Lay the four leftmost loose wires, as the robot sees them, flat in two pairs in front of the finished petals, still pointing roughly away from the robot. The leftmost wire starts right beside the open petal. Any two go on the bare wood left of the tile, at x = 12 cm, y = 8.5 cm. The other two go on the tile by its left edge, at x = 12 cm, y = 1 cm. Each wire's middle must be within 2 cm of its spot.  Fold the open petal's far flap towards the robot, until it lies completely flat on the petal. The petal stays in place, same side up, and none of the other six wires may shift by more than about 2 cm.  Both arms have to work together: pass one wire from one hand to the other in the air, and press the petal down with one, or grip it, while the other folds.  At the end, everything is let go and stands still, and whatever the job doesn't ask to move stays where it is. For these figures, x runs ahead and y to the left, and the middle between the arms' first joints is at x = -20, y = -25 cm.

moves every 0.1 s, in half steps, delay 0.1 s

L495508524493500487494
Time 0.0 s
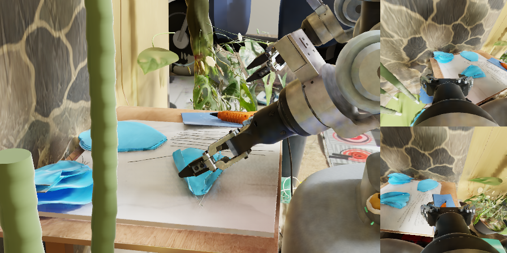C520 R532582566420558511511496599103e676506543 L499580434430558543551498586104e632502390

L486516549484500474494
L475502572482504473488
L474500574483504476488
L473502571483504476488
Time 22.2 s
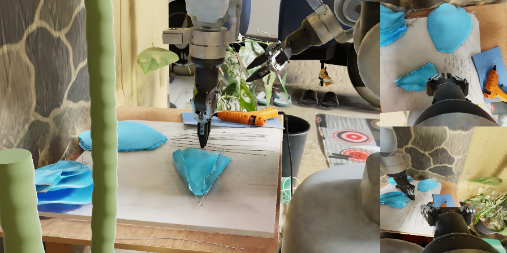C520 R532582566420558511511496599103e676506543 L506608517496600501530500595012e504497433

L502508501
L503506499
L503508499500498500495
L503510499500498500495
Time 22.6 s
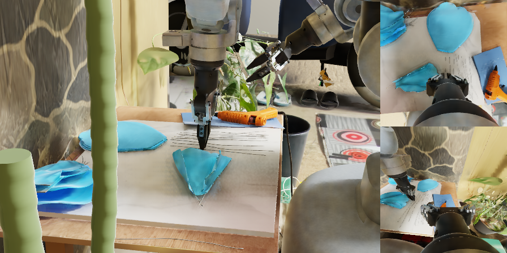C520 R532582566420558511511496599103e676506543 L506608517496600501530500595011e504498433

L503510499500500500493
L504506497498500499495
L504494496498500499495
L506482496
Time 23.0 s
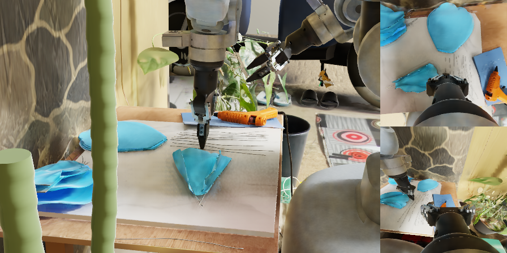C520 R532582566420558511511496599103e676506543 L506608517496600501529500596000e504497433

L501460498
L496446500
L495438497502500501504
L497436492
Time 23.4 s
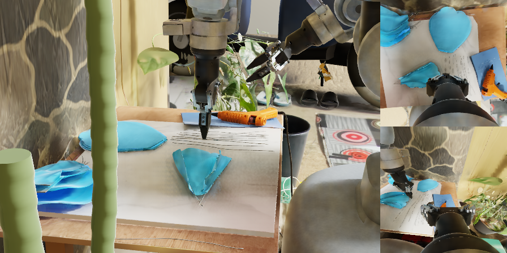C520 R532582566420558511511496599103e676506543 L507600516497600500530501596000e502494431

L494458486
L494480486
L496494482
L497494485e492480489
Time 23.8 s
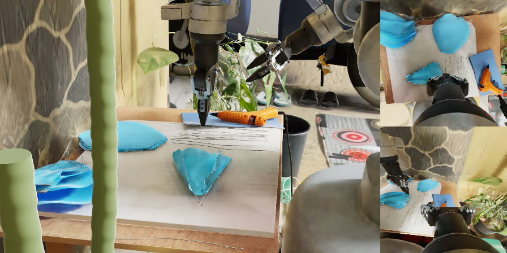C520 R532582566420558511511496599103e676506543 L506594513496600501529500596001e501491428

L497494485e492478489
L493494483
L497496485
L497496492
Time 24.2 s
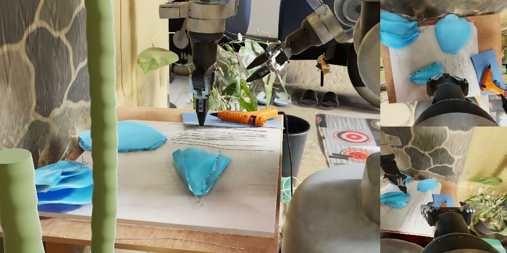C520 R532582566420558511511496599103e676506543 L505593511496600501529500596001e501488425

hold
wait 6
L495500475
L488500449
L483502431
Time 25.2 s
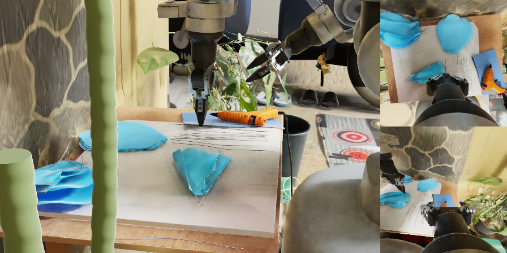C520 R532582566420558511511496599103e676506543 L503593506496600501529500596000e501487420

L486502435500498500500
L488502436
L486502435
L486502435
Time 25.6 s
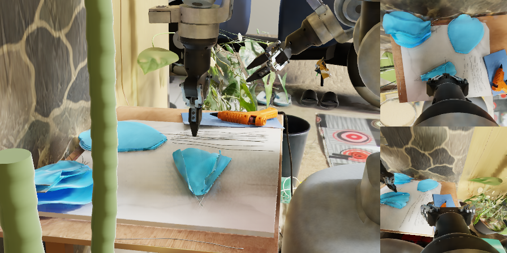C520 R532582566420558511511496599103e676506543 L500593493497600501529500596001e504483408

L486500435500498500500
L488500436
L486502435e530494446
L486506435498498499500e532498449
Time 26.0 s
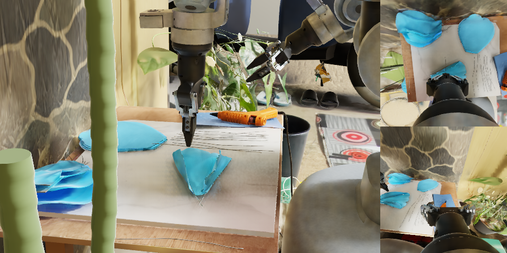C520 R532582566420558511511496599103e676506543 L497593479496600501528500596001e508480398

L490510436
L488514440
L487518437
L489524434500498500500
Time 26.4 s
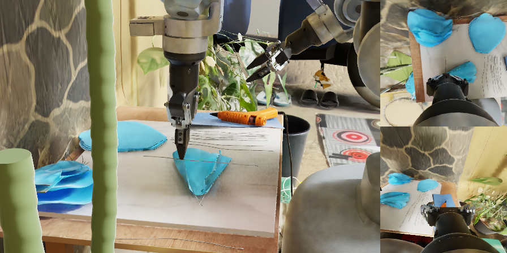C520 R532582566420558511511496599103e676506543 L494595468497600501527500596001e514478389

L487524433
L490524432498496499500
L486524435
L487526433
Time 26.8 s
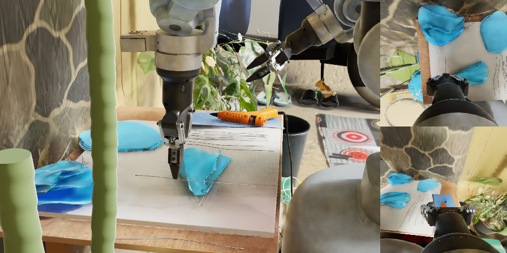C520 R532582566420558511511496599103e676506543 L491599455497600502526499597001e519476382

L487526433
L489524434
L489522438
L491516455
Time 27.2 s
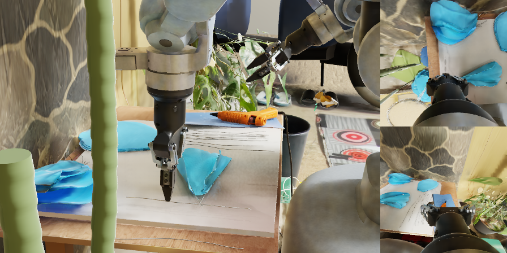C520 R532582566420558511511496599103e676506543 L489604444497600502526499597001e523474378

L494516463
L495516470
L496518469
L497514474
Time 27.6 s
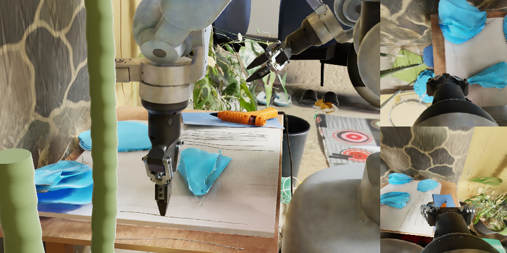C520 R532582566420558511511496599103e676506543 L487606438497600502526499597001e524473376

L500510482e491488504
L500510487e487488507
L496510489
L495512488
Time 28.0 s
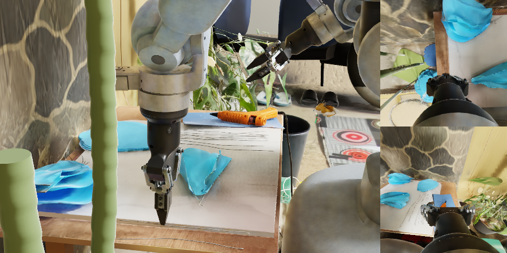C520 R532582566420558511511496599103e676506543 L487608436497600501525499597001e524472376

L496512491
L499512493
L500512496
L500508496e489494508
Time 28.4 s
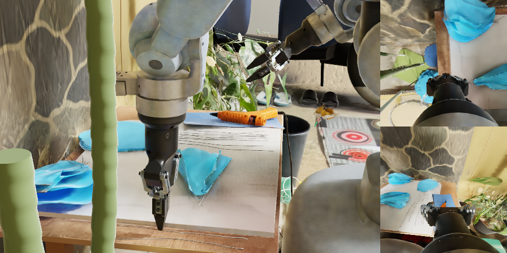C520 R532582566420558511511496599103e676506543 L487609434497600501525500597001e523472377

L502506496e489492508
L498502499
hold
hold
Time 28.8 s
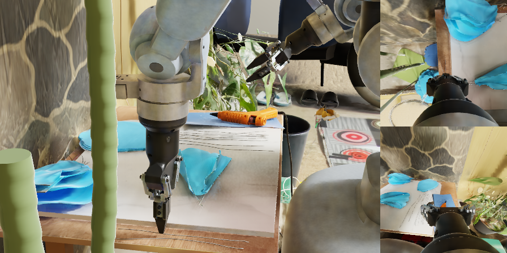C520 R532582566420558511511496599103e676506543 L487610434497600501525500597001e522471377

hold
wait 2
R489504499498504486494 L498498499500498500514
R479510501495510470494 L500498500500498500513
R461494498493510470488e442566531 L501488507499500502510
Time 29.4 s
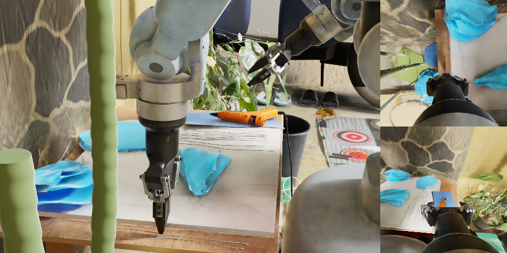C520 R532585566428568513514496599099e672509549 L487610434497600501525500597010e522471378

R459492497492510471488e422540703 L506478519
R460494500495508470488 L511472541
R473510500496506460488e334490801 L513470554500504500500e481490515
R479516503495506453488e300484753 L517472564e476494521
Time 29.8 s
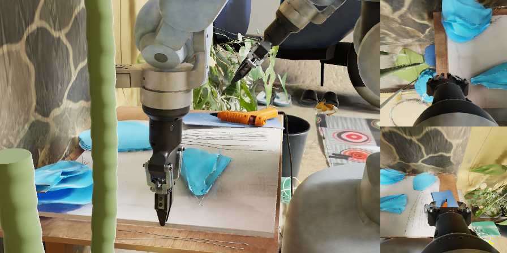C520 R524584564440579511521502598084e656516574 L488606440496600500525501597012e521471379

R483520512496508446488e288482697 L518474565503506499500
R481518520497508445488e291482647 L521476565
R477512524496510446488e304484603 L517474564500504500500
R468506524495510453488e324484568 L518474567
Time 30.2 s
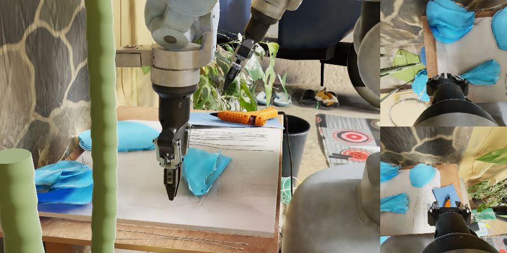C520 R522588563467594507527502596067e627515600 L492601452497600500528501596012e516471383

R460504522494510459488e350484540 L518476567502504501500
R456504520492510467488 L518476565
R463508511489510468488 L518476565502504501500
R475506510496506482488e425464525 L518476567502506501500
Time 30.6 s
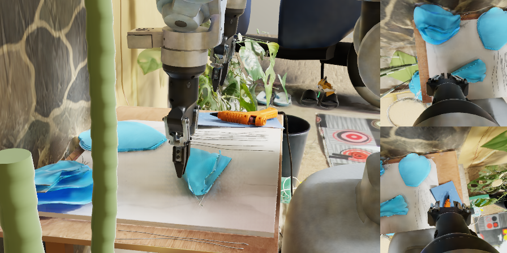C520 R516589563495600500533502594051e602512607 L495597464496600500530501595012e512472389

R485500517502502496488 L520480566
R502502505501500498488 L520486566501504498500
R502500501500500500488e486472520 L520492566
R500500500502500501488e481464524 L516496566500504500500e485532544
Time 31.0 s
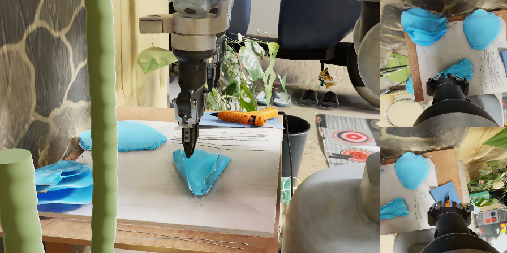C520 R514590565497600500535501594035e594508610 L499594477497600501532500595012e507475398

R500498504502500501488 L519500564e487538543
R499500497500500500488 L523502565501504498500
R501500498500500500488e483466520 L521502565
R501502498500500500490e478456525 L517504564500504500500
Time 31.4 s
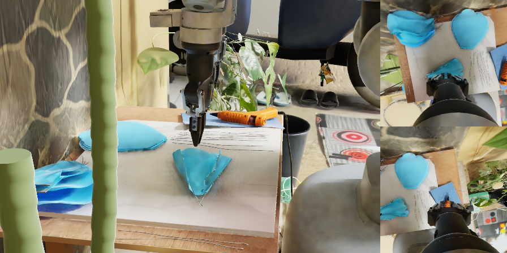C520 R514590564497600500534501594020e592504613 L503594490497600501535500594012e503481408

R498500508502500501494 L518506565
L519510564500504500500e493532553
Re482464518 L518514561e496534552
Re478454522 L521518560501502498500
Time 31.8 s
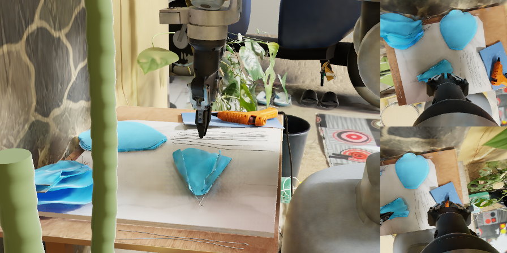C520 R514590564496600501534501594014e590500615 L506596503496600501538501593012e501485419

R498498508 L518518556
L510512534500502500500
Re481464515 L508512529
Re476456517 L508512529
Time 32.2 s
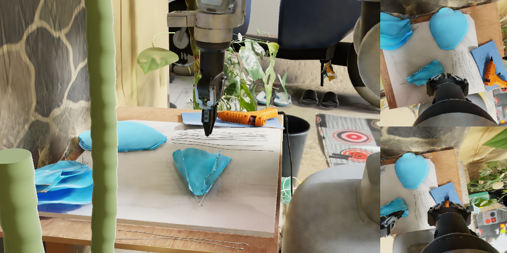C520 R514590564496600501534501594014e588496617 L508598511496600501539500592012e501490427

R497498505 L511512530
L509510522500502500500
L504506513
Re478462512 L504506511
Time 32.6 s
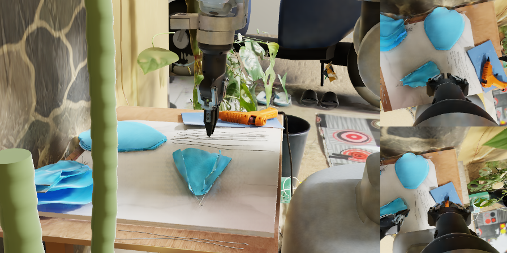C520 R514589565496600501534500594014e585492619 L510600517496600502540500592012e501492432

Re476458512 L506508510
R499498506 L507508513
R502500501 L507508513
L505508512
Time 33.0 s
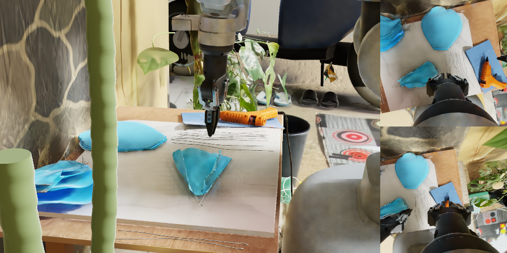C520 R514589565496600501534500594014e583488620 L510601519496600501540500592012e501493435

Re483472507 L505508512
Re484474505 L504504506
L504502502
hold
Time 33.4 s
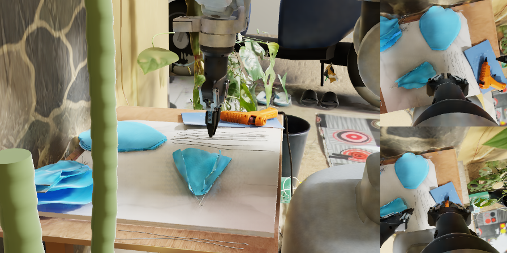C520 R514589565496600501534500594014e582485621 L511602520496600502540500592012e501493436

hold
hold
hold
hold
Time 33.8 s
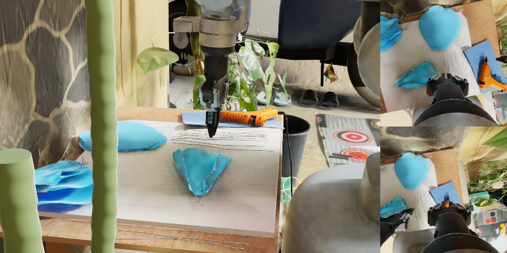C520 R514589565496600501534500594014e582485621 L511602520496600501540500592012e501493436

hold
hold
L498514499498504499500
L496528500
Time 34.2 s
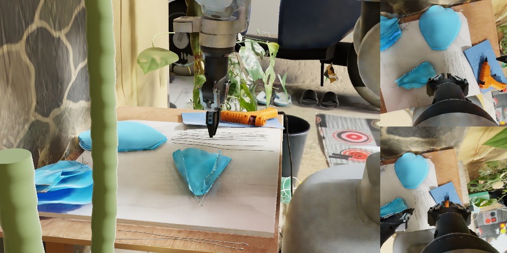C520 R514589565496600501534500594014e582485621 L511603520497600501541500591012e502494436

L496530498
L497524496
L499516497
L499512497
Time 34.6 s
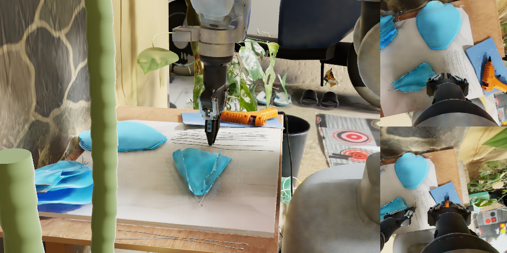C520 R514589565496600501534500594014e581485621 L511607520497600501542501591012e502495438

L500508500
L500506500e507512495
L500506500500502500495e508514493
L501508498501500498495
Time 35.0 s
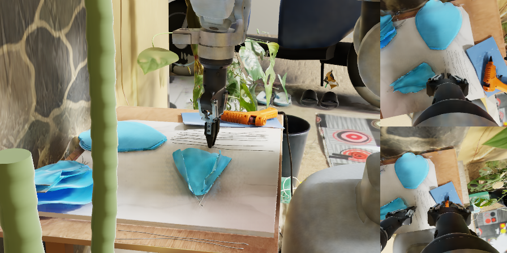C520 R514589565496600501534500594014e581485621 L511608521496600501542501591011e503497438

L502508496501500498493
L502506496500500500495
L504494497500500500495
L504482497
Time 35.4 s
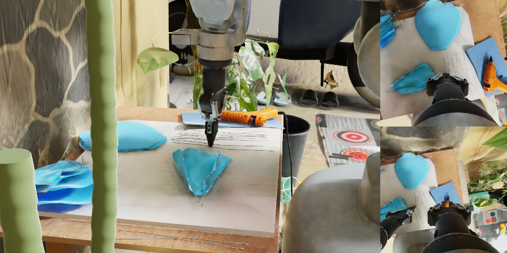C520 R514589565496600501534500594014e581485621 L511608520497600502542500591000e503497437

L501462498
L493444501
L492436498502500501504
L493436492
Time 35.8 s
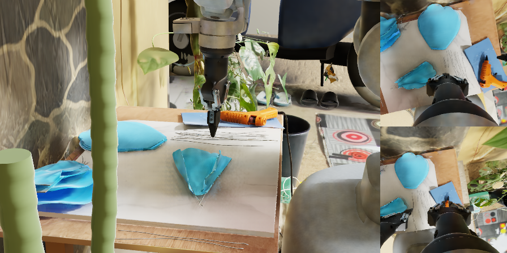C520 R514589565496600501534500594014e581485621 L511599520497600501542500591000e502494435

L492458485
L492480485
L493494483
L494494486
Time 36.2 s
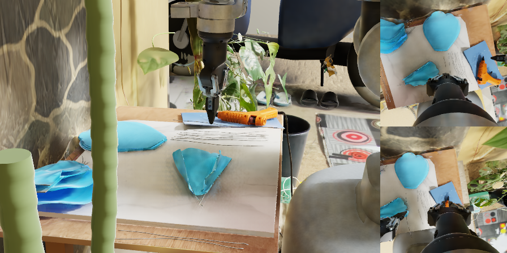C520 R514589565496600501534500594014e581485621 L510594517497600502542500591001e500490431

L494494486e492478494
L495494484e490476493
L492494485
L496496491
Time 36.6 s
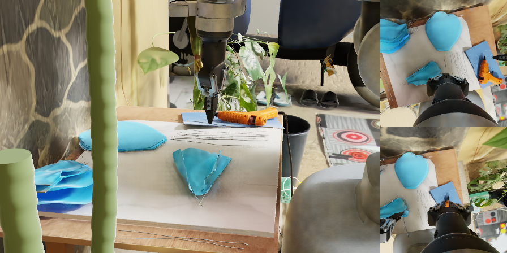C520 R514589565496600501534500594014e581485621 L509593514497600502542500591001e500488429

hold
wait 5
L494502472
L485502445500498500500
L480502429
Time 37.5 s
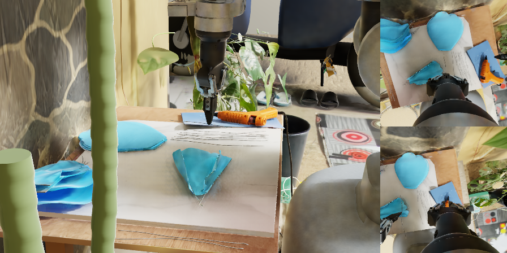C520 R514589565496600501534500594014e581484621 L508593508497600502542500591001e500486424

Re489484504 L482500435500496500500
Re487480503 L483500436
L482500435
R494508477 L483500436500498500500
